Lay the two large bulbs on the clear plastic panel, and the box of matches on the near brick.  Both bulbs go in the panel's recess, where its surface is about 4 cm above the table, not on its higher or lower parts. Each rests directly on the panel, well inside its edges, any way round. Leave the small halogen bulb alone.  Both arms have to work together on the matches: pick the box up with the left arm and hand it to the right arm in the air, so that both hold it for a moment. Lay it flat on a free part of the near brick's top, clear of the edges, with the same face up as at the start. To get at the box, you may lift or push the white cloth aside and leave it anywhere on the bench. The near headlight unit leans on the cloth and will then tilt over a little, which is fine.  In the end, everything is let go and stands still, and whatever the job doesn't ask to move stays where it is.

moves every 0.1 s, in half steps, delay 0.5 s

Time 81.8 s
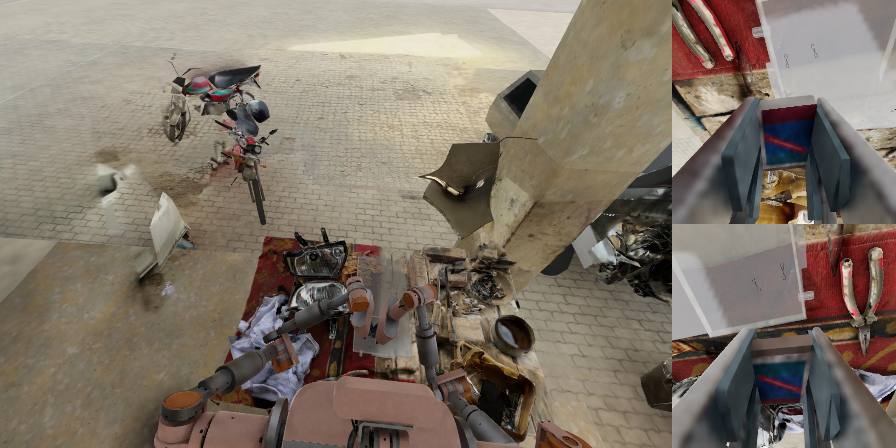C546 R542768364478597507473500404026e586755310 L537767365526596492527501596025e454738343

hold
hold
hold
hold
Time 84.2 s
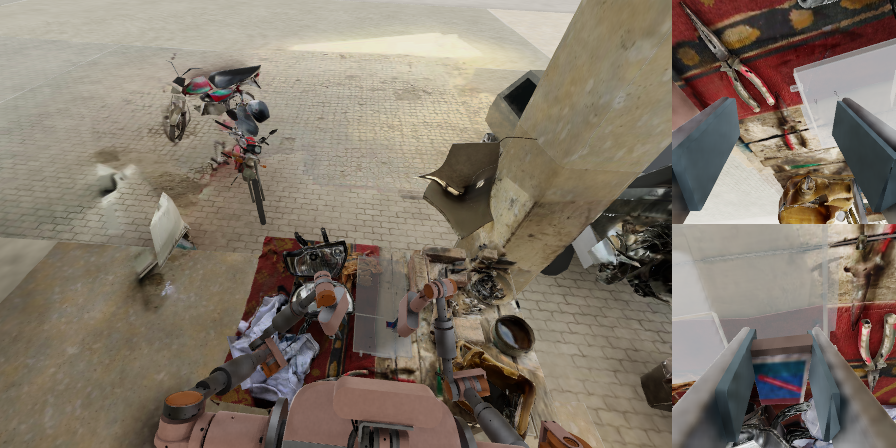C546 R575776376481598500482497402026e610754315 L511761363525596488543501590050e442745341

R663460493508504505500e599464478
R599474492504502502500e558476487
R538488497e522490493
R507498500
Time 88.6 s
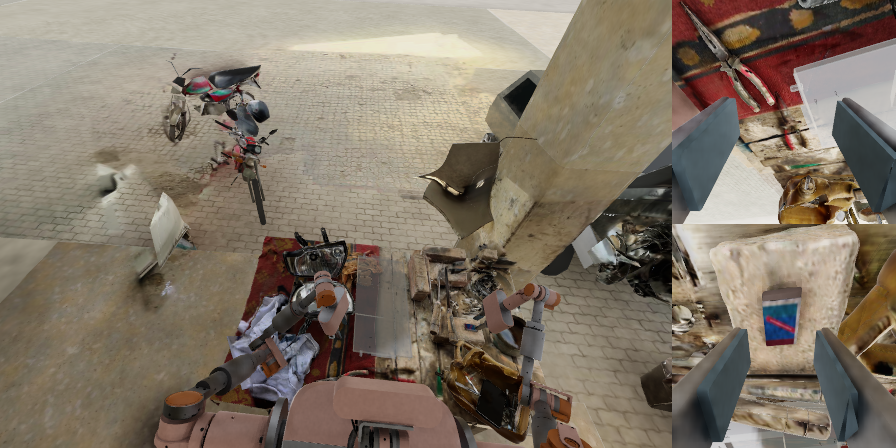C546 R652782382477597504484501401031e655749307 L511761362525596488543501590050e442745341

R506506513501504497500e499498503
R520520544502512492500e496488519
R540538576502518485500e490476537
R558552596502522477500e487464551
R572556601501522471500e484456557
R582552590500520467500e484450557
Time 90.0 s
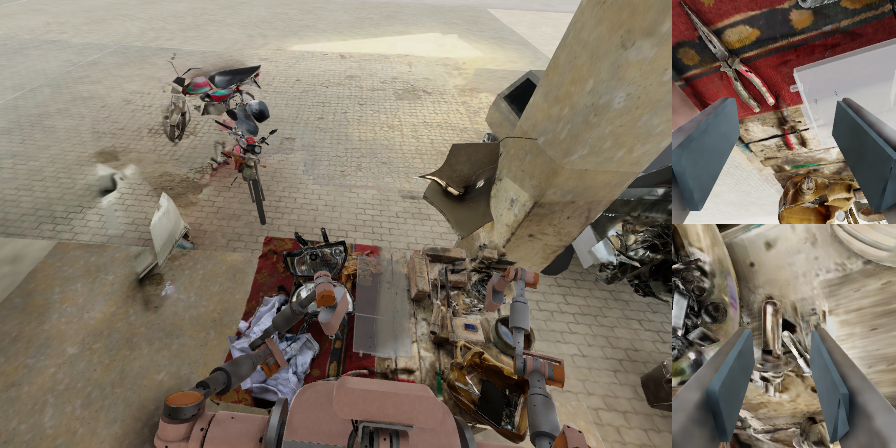C546 R678798412513599509462514408030e651734325 L511761362525596488543501590050e442745341

hold
R502510499504500500495
R501518497508500497495
R502520496507500496500
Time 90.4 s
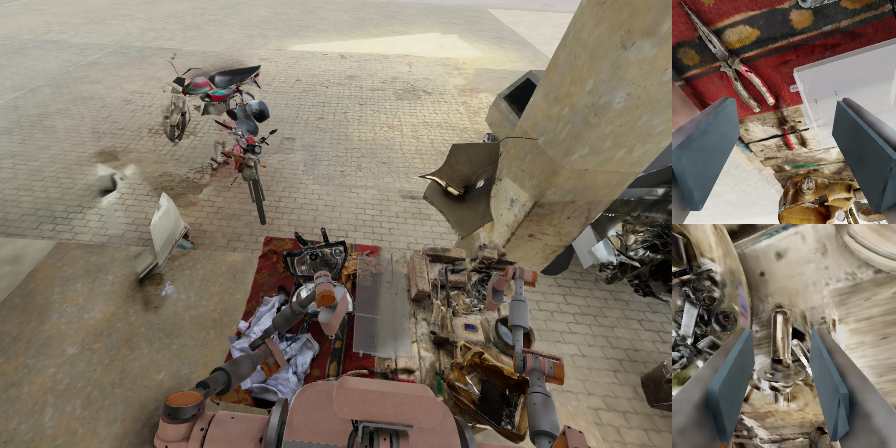C546 R680798413516598509462514409030e651734326 L511761362525596488543501590050e442745341

R501520494505498497500
R502516499
R503516501
R503514501
R500512500
R502512499502500499500
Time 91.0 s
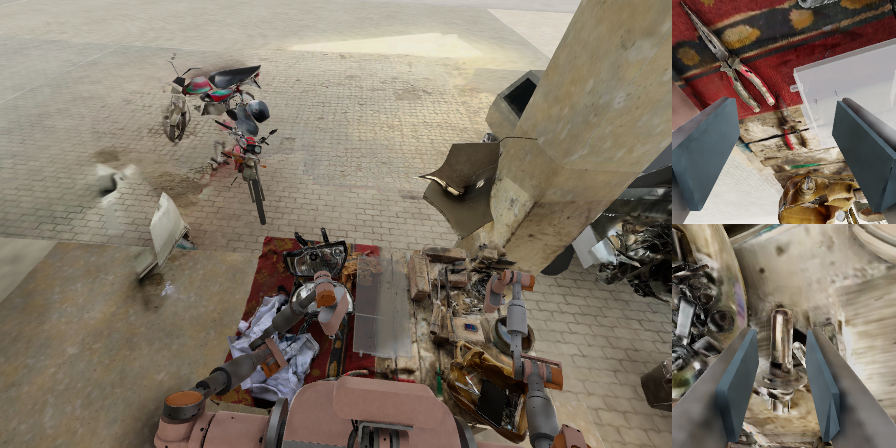C546 R679801413518597513463519409026e651737323 L511761362525596488543501590050e442745341

R503512501
R502510499
R500508500
R501506502
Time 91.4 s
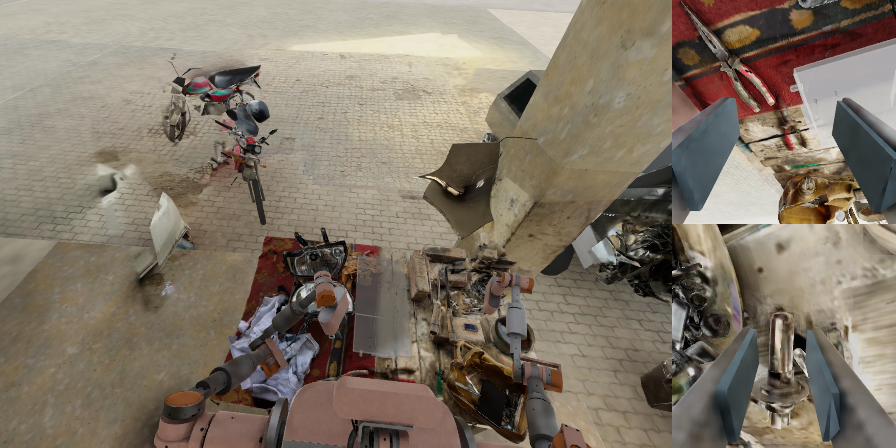C546 R680804413518597515463520409026e651739322 L511761362525596488543501590050e442745341

R501506502
R501506502
R501506502
R503506501
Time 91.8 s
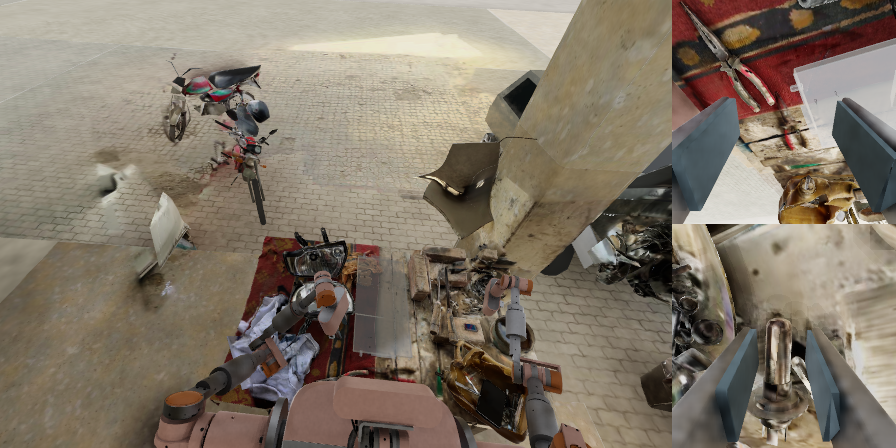C546 R680806413519597515463521409026e651740321 L511761362525596488543501590050e442745341

R503504501e489504502
R500506500e489504502
R498506501
R500504500
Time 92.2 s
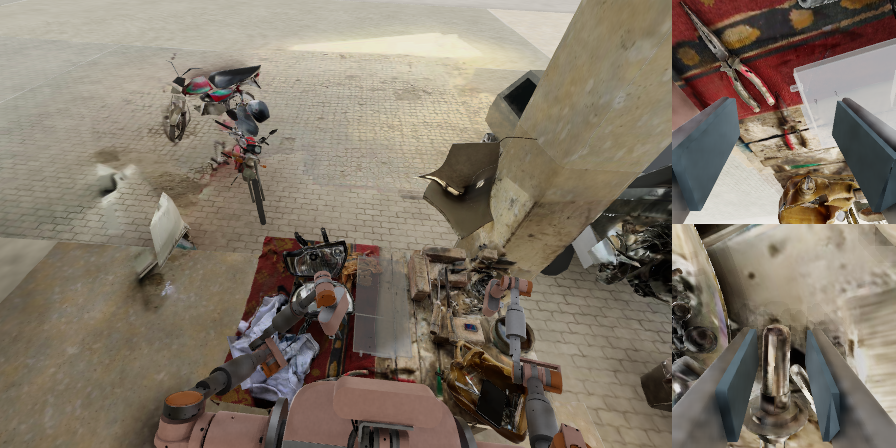C546 R681808413519597515463521410026e650740321 L511761362525596488543501590050e442745341

R500504500
R501506502
R501506502
R500504500
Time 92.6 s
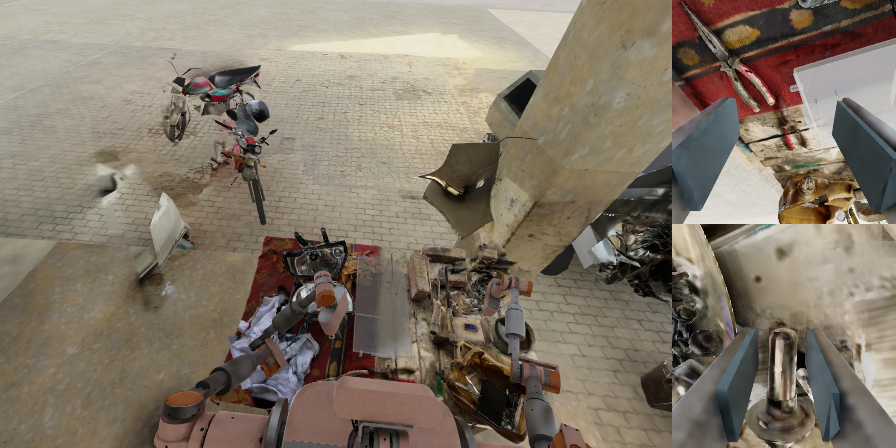C546 R682808414519597515463521410026e649739322 L511761362525596488543501590050e442745341

R500504500
R501504502
R500502500500500500495
R500500500500500500495
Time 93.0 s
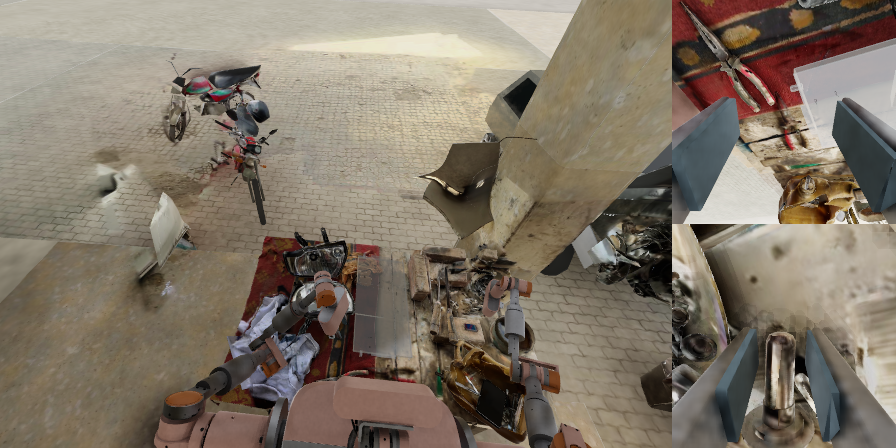C546 R682809413519597515463521410026e649740322 L511761362525596488543501590050e442745341

R502500499500500500494
R502500499500500500494
R500500500500500500494
R500500500500500500494
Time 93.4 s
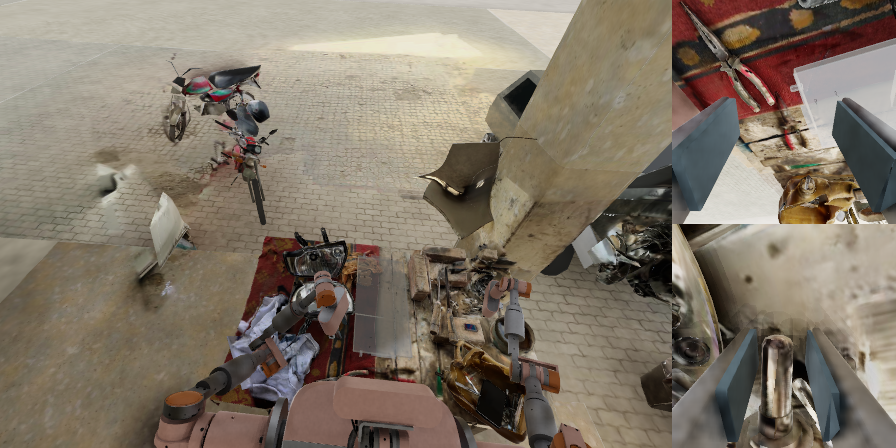C546 R682811413519597515463521410022e649740322 L511761362525596488543501590050e442745341

R500500500500500500494
R500500500500500500495
R500500500500500500507
hold
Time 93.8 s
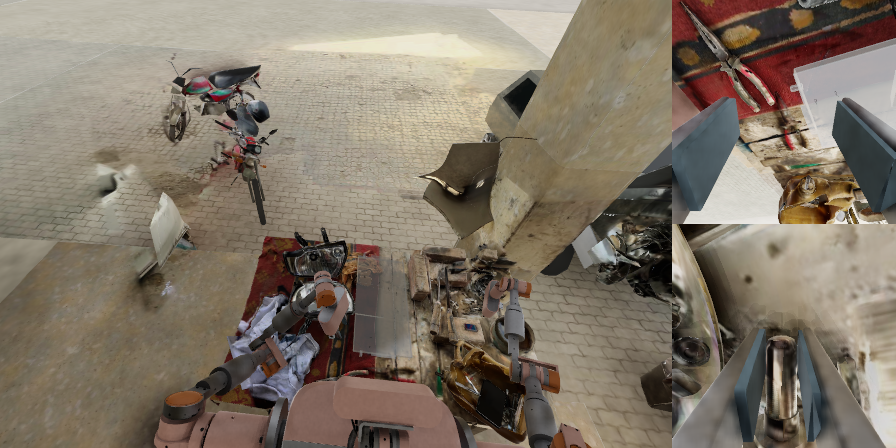C546 R682811413519597515463521410016e649740322 L511761362525596488543501590050e442745341

hold
hold
hold
R487486506e495498503
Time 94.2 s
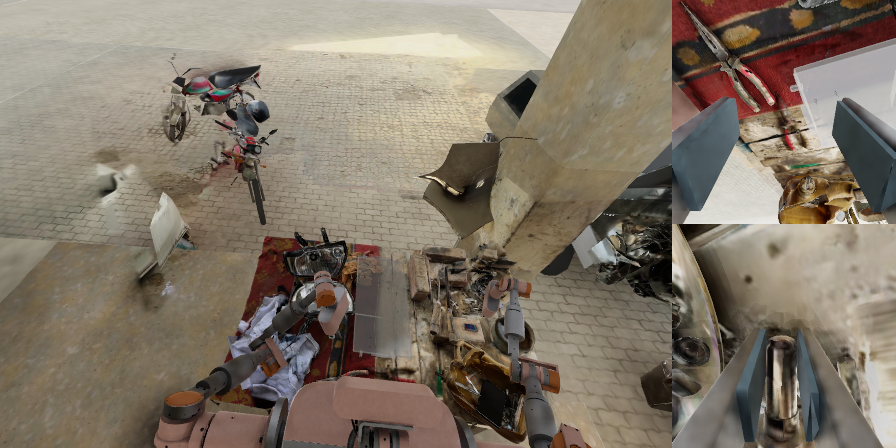C546 R682811413519597515463521410015e649740322 L511761362525596488543501590050e442745341

R451444523501494502500e483492515
R409392540502488503500e469484529
R378352543505486504500e455476537
R363330534507486503500e448472542
R364326516506486501500e447468540
R378340501506488501500e451468538
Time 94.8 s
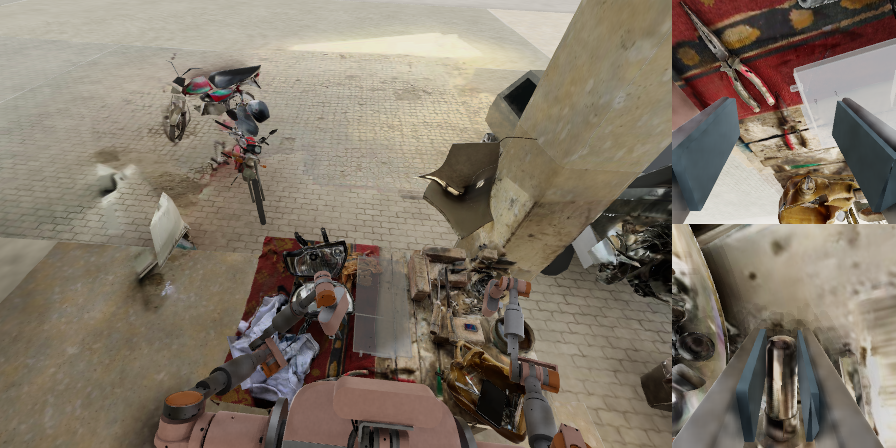C546 R680808414519597515463521409015e648739323 L511761362525596488543501590050e442745341

R404372489506490501500e459474528
R442422489504494500500e475484516
R476470496e490494506
R496494500
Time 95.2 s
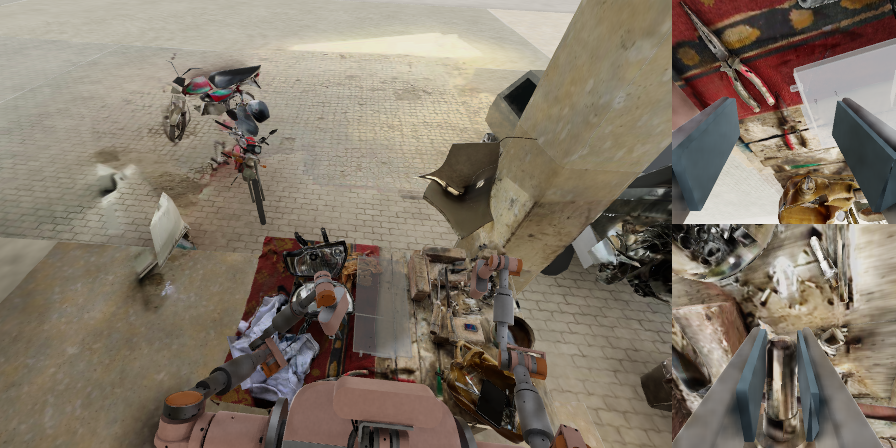C546 R651773421514597519472523407015e638734331 L511761362525596488543501590050e442745341

hold
hold
hold
R481514507e488504500
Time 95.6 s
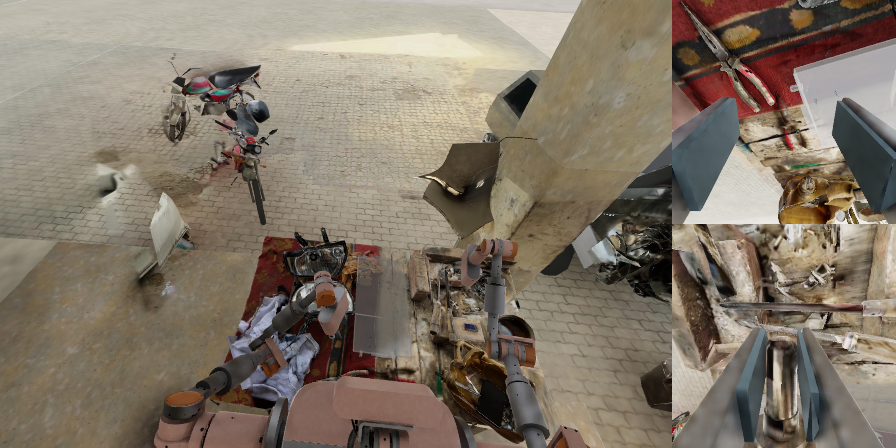C546 R636755420512596524477526406015e632730336 L511761362525596488543501590050e442745341

R427546531503496501500e454510502
R359586553504490500500e417518502
R293616554506484501500e383520498
R251630540507480503500e363520489
R235628517508478505500e360516479
R248610492508480505500e372510472
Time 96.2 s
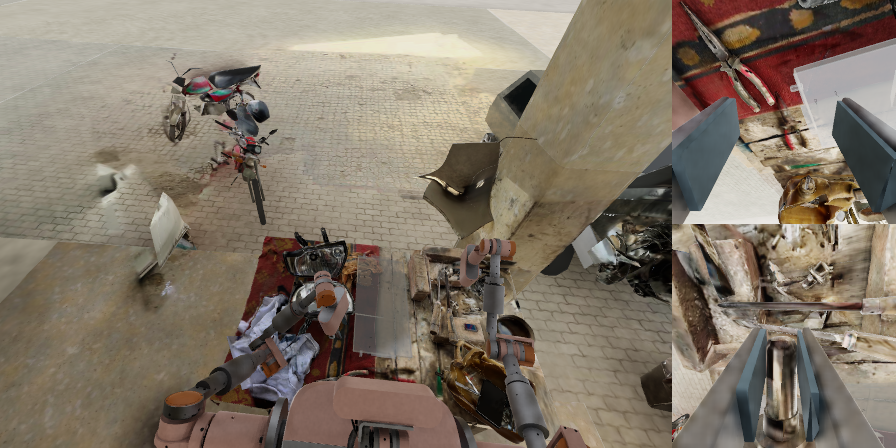C546 R634757422513596523476526406015e629730336 L511761362525596488543501590050e442745341

R292584476506482506500e398504472
R369550478504488502500e438502480
R446520489e476500491
R492506498
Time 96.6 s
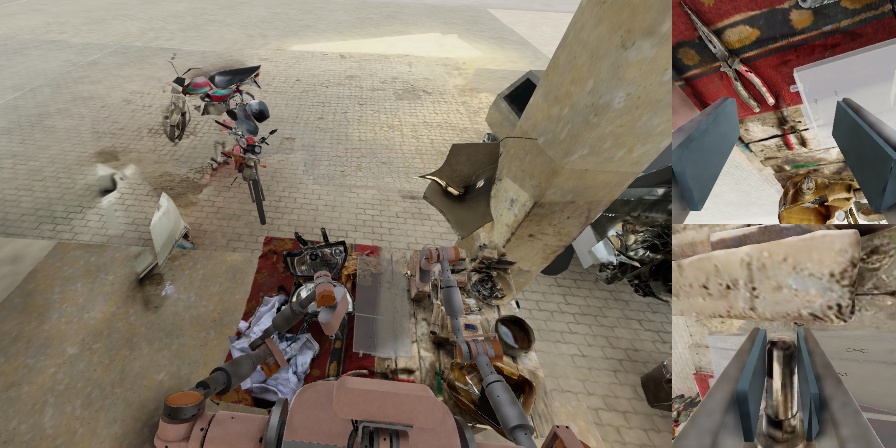C546 R591780433509595530486531406015e607734334 L511761362525596488543501590050e442745341

hold
hold
hold
hold
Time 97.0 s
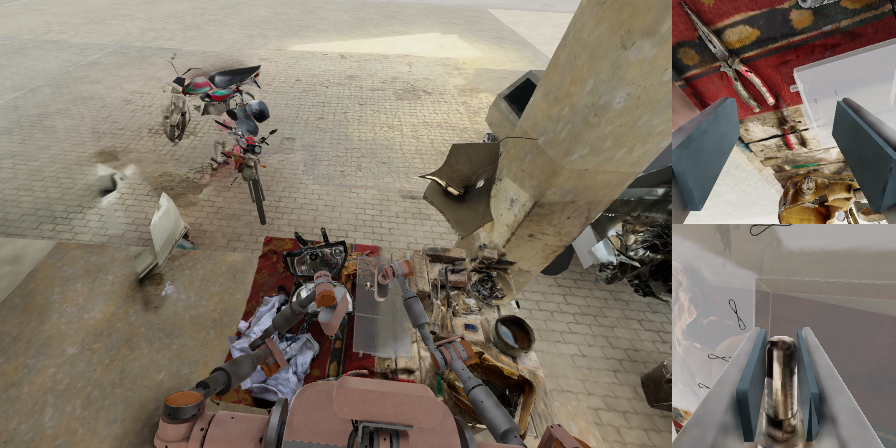C546 R553796429502594534495534406015e588735330 L511761362525596488543501590050e442745341

R500514500e497506495
R500538500e491508489
R499544498e488508489
R500526496e496506493
R498506497
hold
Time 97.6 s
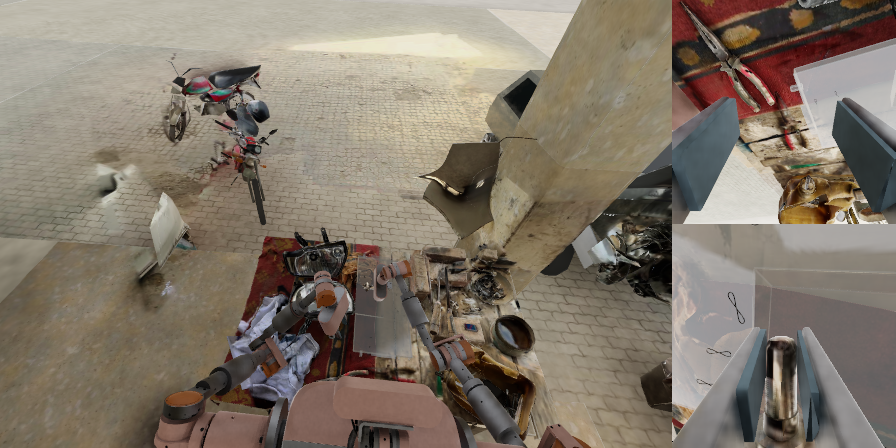C546 R553796430502594535495535406015e587735330 L511761362525596488543501590050e442745341

hold
hold
R500500500500500500514
R500500500500500500512
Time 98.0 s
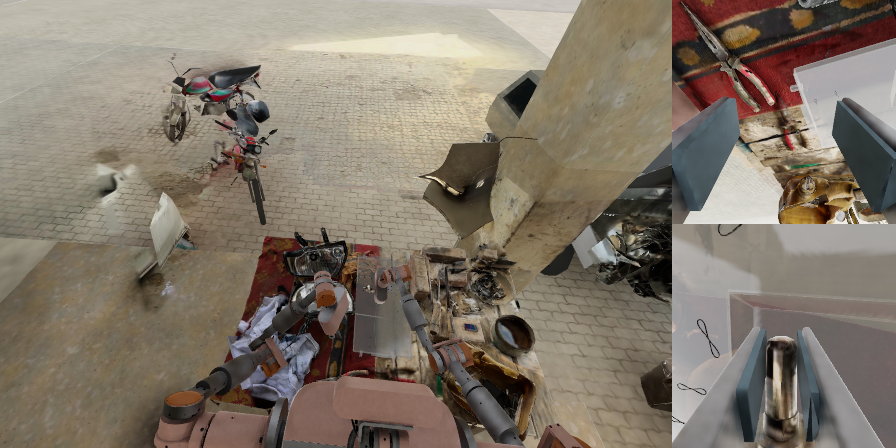C546 R555803429504594534494534406015e586736329 L511761362525596488543501590050e442745341

hold
hold
hold
hold
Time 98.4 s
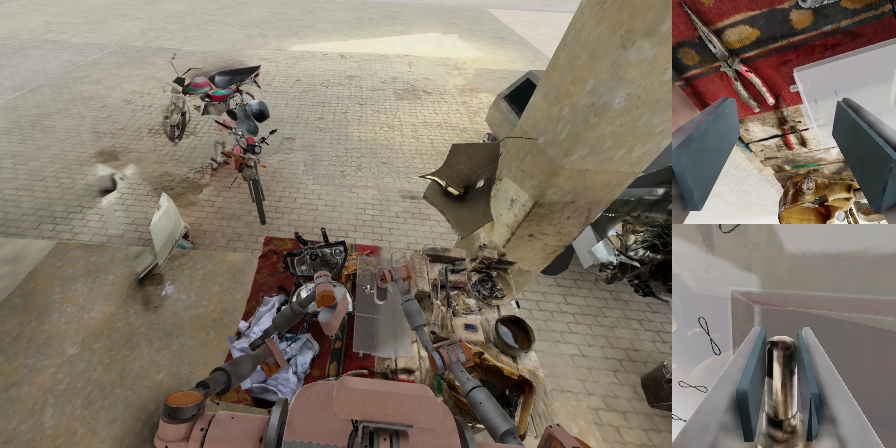C546 R555803429503594534494534406020e586736329 L511761362525596488543501590050e442745341

R500488496
R499476494
R497478492
R499478491501500502506
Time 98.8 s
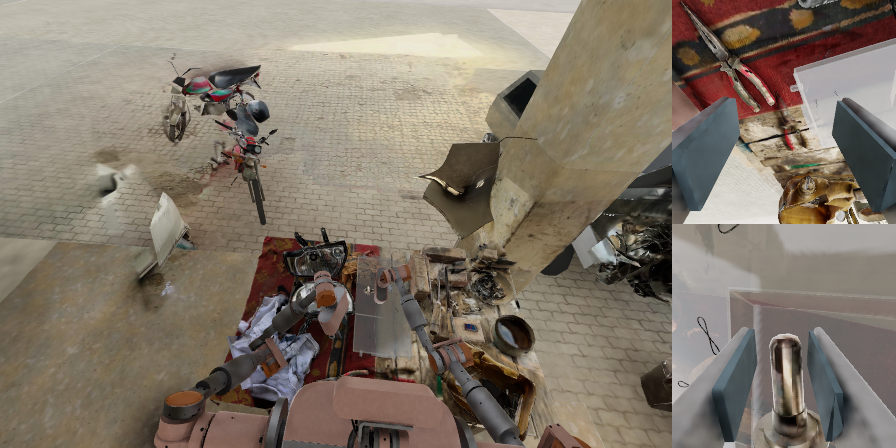C546 R555803429503594534494534406028e586736329 L511761362525596488543501590050e442745341

R501476490500500500506e517508501
R501476490e519504504
R504478491500498500515
R500472493500500500515
